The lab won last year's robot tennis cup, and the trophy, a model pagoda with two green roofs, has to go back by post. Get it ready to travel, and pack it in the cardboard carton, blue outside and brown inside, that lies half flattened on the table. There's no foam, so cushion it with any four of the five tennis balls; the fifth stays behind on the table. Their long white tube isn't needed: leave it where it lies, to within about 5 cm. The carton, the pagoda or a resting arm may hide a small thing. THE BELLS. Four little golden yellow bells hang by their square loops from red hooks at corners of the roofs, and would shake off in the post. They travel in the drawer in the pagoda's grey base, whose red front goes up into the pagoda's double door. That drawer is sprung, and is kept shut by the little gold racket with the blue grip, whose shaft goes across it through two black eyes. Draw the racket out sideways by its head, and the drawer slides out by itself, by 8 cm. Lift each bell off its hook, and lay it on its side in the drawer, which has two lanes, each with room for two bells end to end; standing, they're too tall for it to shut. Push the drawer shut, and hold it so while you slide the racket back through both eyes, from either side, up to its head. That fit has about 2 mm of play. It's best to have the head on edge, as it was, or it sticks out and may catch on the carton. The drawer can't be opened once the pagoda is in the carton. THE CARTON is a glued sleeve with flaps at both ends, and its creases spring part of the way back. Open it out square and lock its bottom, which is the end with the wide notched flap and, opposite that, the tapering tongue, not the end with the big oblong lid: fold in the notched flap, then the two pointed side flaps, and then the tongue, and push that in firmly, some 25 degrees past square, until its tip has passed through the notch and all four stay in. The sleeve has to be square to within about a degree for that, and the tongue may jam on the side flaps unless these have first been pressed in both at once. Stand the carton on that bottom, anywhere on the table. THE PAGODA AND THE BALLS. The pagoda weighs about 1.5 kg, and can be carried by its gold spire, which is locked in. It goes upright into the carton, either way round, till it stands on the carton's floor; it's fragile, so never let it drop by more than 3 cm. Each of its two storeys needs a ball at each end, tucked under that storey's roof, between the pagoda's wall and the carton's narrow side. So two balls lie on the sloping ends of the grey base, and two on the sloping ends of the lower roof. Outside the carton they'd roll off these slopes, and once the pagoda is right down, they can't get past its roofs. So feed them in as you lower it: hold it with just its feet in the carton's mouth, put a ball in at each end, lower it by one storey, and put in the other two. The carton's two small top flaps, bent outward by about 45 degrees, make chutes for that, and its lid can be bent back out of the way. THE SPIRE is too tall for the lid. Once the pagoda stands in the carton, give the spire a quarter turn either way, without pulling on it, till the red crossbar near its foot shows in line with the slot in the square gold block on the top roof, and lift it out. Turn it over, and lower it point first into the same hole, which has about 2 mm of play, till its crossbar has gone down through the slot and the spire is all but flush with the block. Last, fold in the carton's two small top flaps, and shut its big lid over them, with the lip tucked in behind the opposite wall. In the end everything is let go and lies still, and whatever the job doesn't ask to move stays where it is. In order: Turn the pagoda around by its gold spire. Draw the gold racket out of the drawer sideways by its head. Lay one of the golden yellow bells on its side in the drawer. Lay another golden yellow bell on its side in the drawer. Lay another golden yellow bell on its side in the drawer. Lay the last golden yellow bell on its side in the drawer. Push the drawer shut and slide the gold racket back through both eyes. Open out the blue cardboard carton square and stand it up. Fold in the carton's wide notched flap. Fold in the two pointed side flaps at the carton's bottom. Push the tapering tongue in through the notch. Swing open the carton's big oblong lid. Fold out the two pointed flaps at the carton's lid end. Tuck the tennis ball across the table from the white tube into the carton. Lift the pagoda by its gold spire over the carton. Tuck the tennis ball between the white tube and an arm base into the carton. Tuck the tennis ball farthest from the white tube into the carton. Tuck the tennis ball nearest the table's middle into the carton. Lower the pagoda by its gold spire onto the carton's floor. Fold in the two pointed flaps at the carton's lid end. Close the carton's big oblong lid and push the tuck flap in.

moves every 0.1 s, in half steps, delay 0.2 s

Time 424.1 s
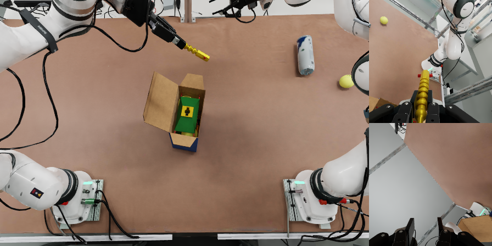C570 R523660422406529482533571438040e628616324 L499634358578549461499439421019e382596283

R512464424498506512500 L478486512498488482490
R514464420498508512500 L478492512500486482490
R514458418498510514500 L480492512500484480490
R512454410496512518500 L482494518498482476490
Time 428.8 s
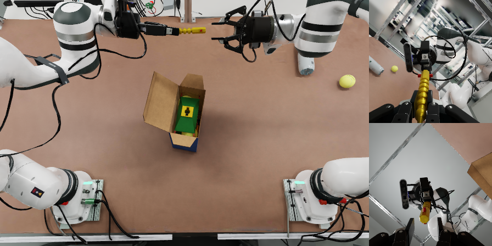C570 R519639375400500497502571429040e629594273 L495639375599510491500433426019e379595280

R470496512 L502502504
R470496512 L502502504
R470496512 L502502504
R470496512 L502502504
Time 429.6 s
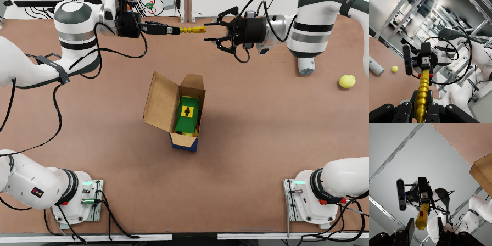C570 R513639375400500497502571430040e628595275 L496639376599510491500433426019e379595280

R490496510
R492496508
R498498506500502500460
R502500504500500500460
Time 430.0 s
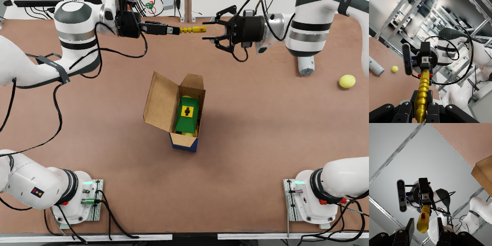C570 R512639376400501498502571430040e628595276 L496639376599510491500433426019e379595280

R504500502500500500460
R504500500500500500475
R504500498500500498481
R504500498500500498481
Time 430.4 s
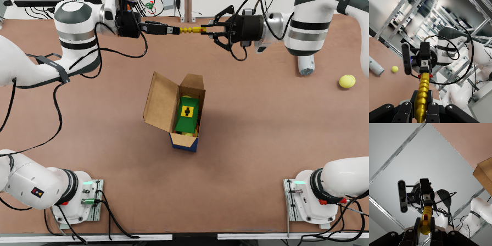C570 R511639376400500498502571430019e627595277 L496639376599510491500433426019e379595280

R504500498500500498481
R504500498
R504500498
R504500498
R504500498
R504500498
R504500498
R504500498
R504500498
R504502498 L498500498500500500540
R504502498 L498500498500500502540
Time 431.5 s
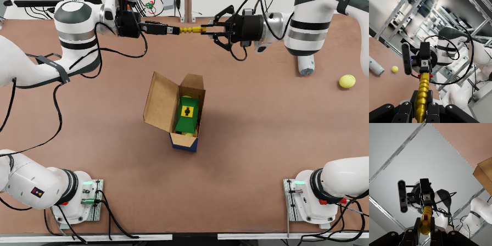C570 R511639377400500498502572430019e627595277 L496639376599510491500433426019e379595280

R504502498 L498502496500500502540
R500502494 L498502496500500502540
R496502490 L498502496500500502535
R494502488 L498502498500500502523
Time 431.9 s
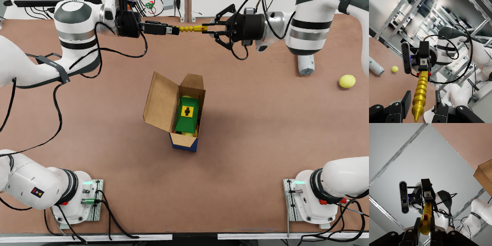C570 R512639378400501499501572430019e627595277 L496639376599510491500433425047e379595280

R494502490 L498502496500500502511
R496502492
R498502494
R498502496
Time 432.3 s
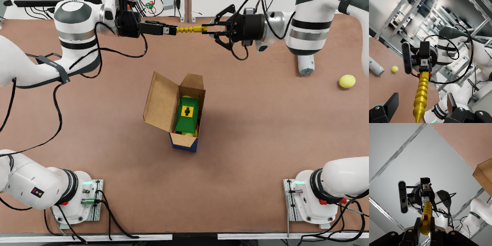C570 R512639377400501498502572430019e627595277 L496639376599510491500433426076e379595280

hold
hold
hold
hold
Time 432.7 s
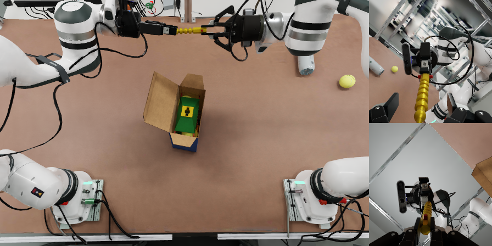C570 R512639376400502498503571430019e627595276 L496639376599510491500433426076e379595280

hold
L498502498
L498502498
hold
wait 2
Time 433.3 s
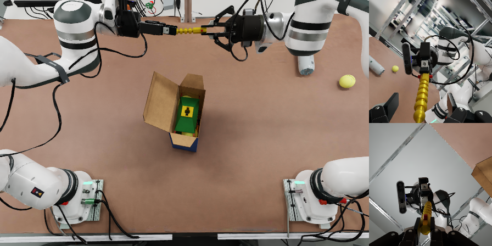C570 R512639376400502498503571430019e627595276 L496639376599511491500433425076e379595280

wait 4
R498506492500490494490 L470498502
R496514484498480486490 L440494506
R494514482498476484490 L428492508
R490510484496470482490 L410490504500502498500
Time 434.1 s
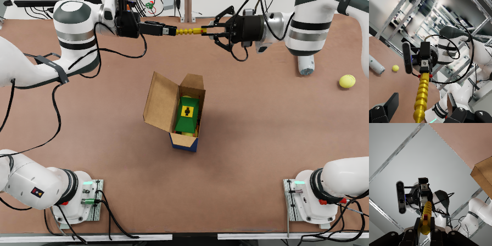C570 R512640375400503496505571430019e627595276 L494639376599512491501433425076e379595279

R486510486496466478490 L404492498502506498500
R484508496496472484490 L426494494502506498500
R482512498496470482490 L442510484514512504489
R482518496496466478490 L456526474524516510489
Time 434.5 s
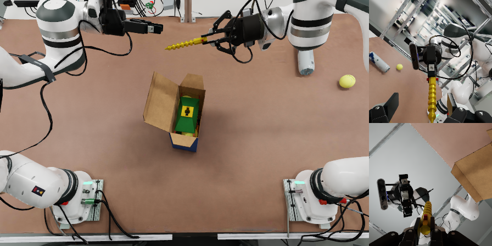C570 R512643370403516483523569431019e628595278 L482639378599513492502434425076e376595277

R480522488498462472490 L464540468534522514481
R476520488498462470490 L462546466540524516491
R472520486500462470490 L462550466542526516482
R470522484500462468490 L460550466542528516490
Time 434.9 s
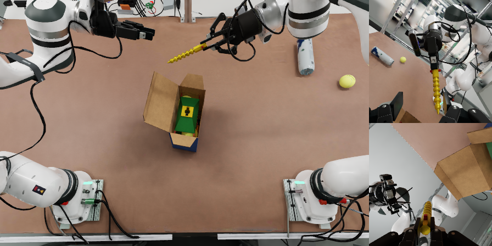C570 R512646366410530469543564436019e627596283 L476644375597522487503442418060e374595275

R472524482502464466490 L460548464542530514482
R472524482502464466490 L460548462542532514491
R474522482506466464490 L460548462540532514482
R474522484506468464490 L460550462540534514491
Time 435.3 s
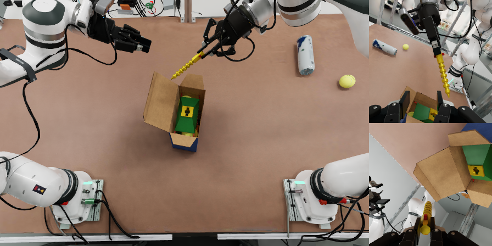C570 R510651360424548456565554447019e626598290 L470652371591537482498460408041e373595273

R474524484510470464490 L462550462540536514482
R476524482512472464490 L462550460538536514491
R476526482514476464490 L464550460536538514481
R476528480516478464490 L466550460536538514491
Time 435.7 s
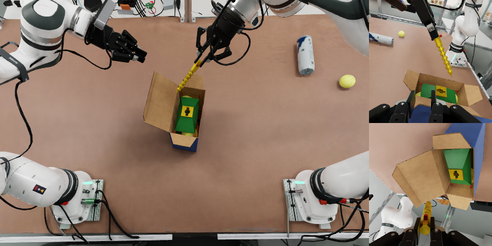C570 R509656355444566450582541460019e622600296 L465661366584550477487478403023e373595272

R476528478520480464490 L466552460536540514482
R476530478522480464490 L466552460536540514491
R476530476526484466490 L476536470526528510491
R476532476528486466490 L488520482516518504500
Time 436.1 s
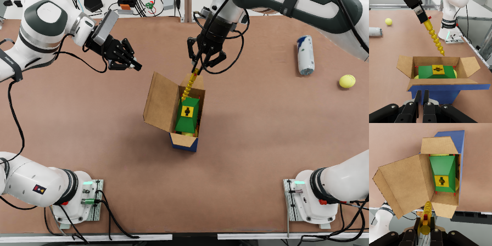C570 R507660350464581454593526473019e618602298 L459669361573562473472492404005e372594270

R478534476530490468490 L494508492510510500500
R476536476532492470490 L498504496506508498500
R476534478534494476490 L498504498504506498500
R476532482532496482490 L498504498504506498500
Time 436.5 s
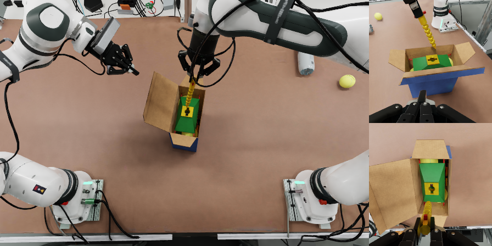C570 R505665344483593468598511481019e614602296 L457672359569567472465498407000e372594268

R482528486528498486490
R492524494518498490490
R498522496516498492490
R500522498516500494490
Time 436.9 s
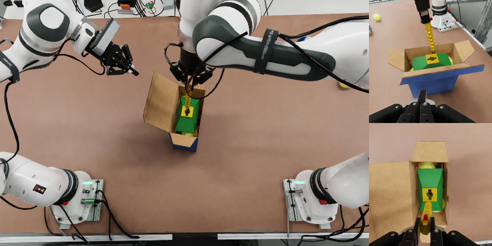C570 R502668340493598483599504484019e611602293 L457673359568567472463500407000e372594268

R498522496518500494490
R498524490518500494490
R498524488520498492490
R498520490516498494490
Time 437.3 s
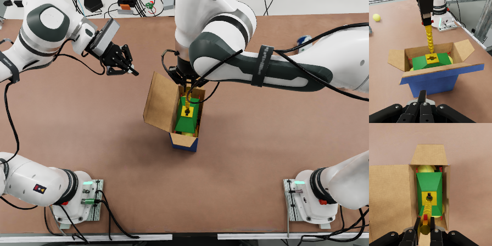C570 R501670340497600491599502483019e611602291 L457673359568568472462500407000e372594268

R500516494510498496490
R500514500506498498490
R502512506
R502512506
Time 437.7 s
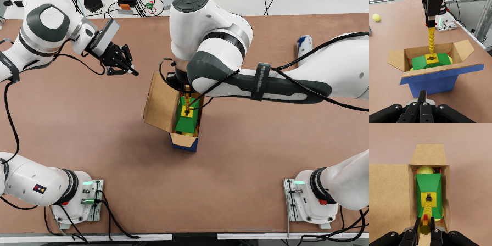C570 R501671337499600498599501483019e611601289 L457673358568567472462500407000e372594268

R500512506
R500512506
R500510504
R500506502
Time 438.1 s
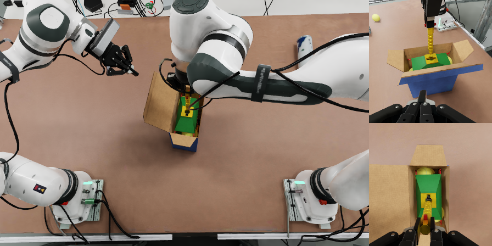C570 R501672338499600499599500483019e611601288 L456673358568567472462500408000e372594268

R500504502
hold
hold
hold
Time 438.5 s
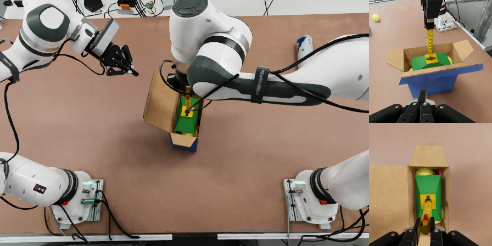C570 R501673338500600500599500484019e611601288 L456673358568567472462500408000e372594268

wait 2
R494504498
R492508494498496500490
R492516494
R492522494
R494528498
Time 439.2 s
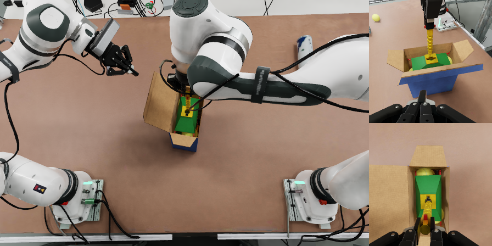C570 R501673338500600500599500484019e611601288 L456673358568567472462500408000e372594268

R494532500
R496532500
R496532500
R498532500
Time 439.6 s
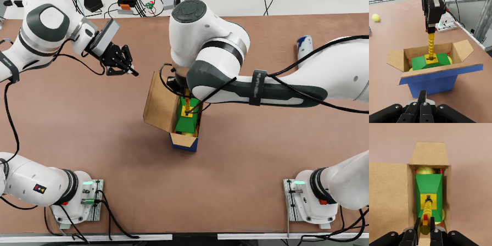C570 R501676337500600499599500484019e611601289 L456673358568567472462500408000e372594268

R498532502
R498536502
R498538502
R498540504
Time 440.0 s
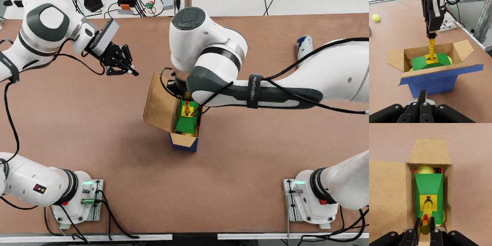C570 R500681337500600499599500485019e611601289 L457673358568567472462500408000e372594268

R500540504
R498542504
R500542504
R500540504
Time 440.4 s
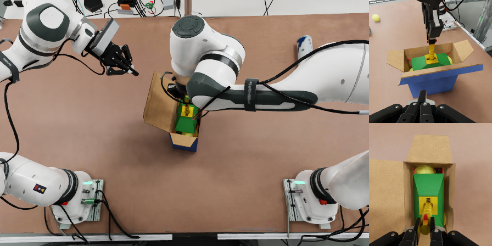C570 R500686337500600499599500485019e611601290 L457673358568567472462500408000e372594268

R500540504
R500536504
R498532504
R498530504
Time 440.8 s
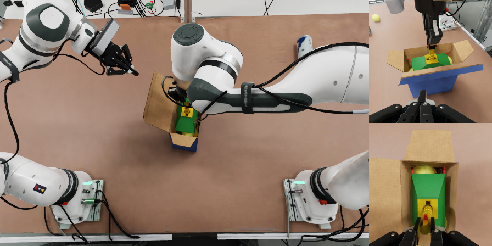C570 R500692336500600499599500486019e610602290 L457673358568567472462500408000e372594268

R498528504
R498526504
R500526504
R500522504
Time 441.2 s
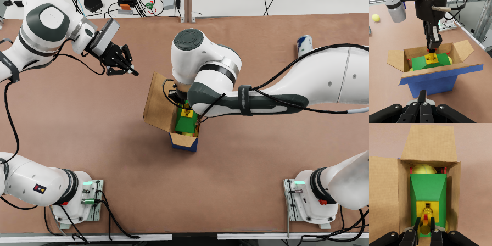C570 R500696336499600499599500486019e610602291 L457673358568567472462500408000e372594268

R500522504
R498522504
R498520504
R498516504
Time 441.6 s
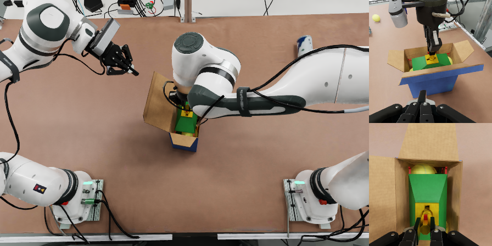C570 R501699336499600499599500486019e609602292 L457673359568567472462500408000e372594268

R498512504
R498508504
R498504504
R498504502
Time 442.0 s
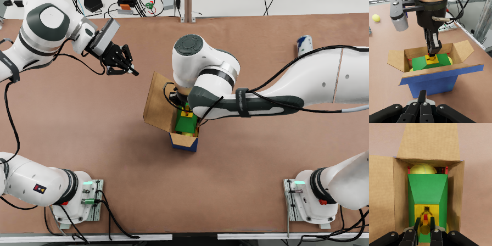C570 R501700337499600499599500487019e609603292 L457673359569567472462500408000e372594268

R496502500
hold
hold
hold
